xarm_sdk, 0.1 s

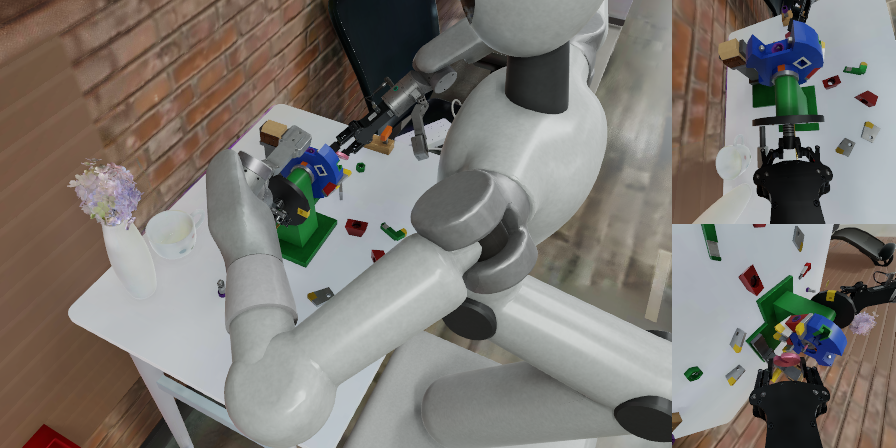R 386 -172 148, 50 65 -57, 9 62 78, 49. L 416 71 156, 22 -52 -83, -97 -1 -25, 22. Camera -76 710 983, 32 -60 -73, -88 -47 0
right.set_servo_cartesian([386.0, -171.6, 148.3, 126.0, 14.7, 152.7])
right.set_gripper_position(586)
left.set_servo_cartesian([416.0, 71.5, 155.7, -163.3, -30.4, -98.2])
left.set_gripper_position(265)

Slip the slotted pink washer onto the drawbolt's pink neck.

right.set_servo_cartesian([400.6, -166.0, 154.1, 118.0, 10.3, 151.0])
right.set_gripper_position(79)
left.set_servo_cartesian([416.1, 69.1, 156.6, -163.1, -30.7, -98.5])
left.set_gripper_position(0)
